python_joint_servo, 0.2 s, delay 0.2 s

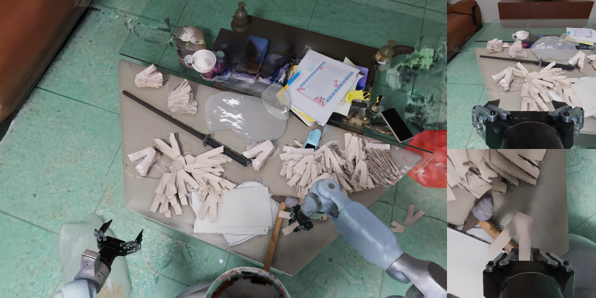R joints -28 38 -24 101 159 6 80, 347 -212 80, -12 18 -98, -85 -53 1, 23. L joints 111 -77 -72 -135 -17 33 39, 300 342 253, 79 -19 -59, -25 -97 -3, 103. Camera 44 35 1409, 42 1 -91, 3 -100 0
right.servo_j([-0.487, 0.655, -0.423, 1.758, 2.772, 0.099, 1.402])
right.gripper.move(0.023)
left.servo_j([1.935, -1.345, -1.263, -2.360, -0.296, 0.573, 0.681])
left.gripper.move(0.103)

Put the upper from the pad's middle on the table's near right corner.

right.servo_j([-0.550, 0.525, -0.420, 1.764, 2.785, -0.100, 1.329])
right.gripper.move(0.008)
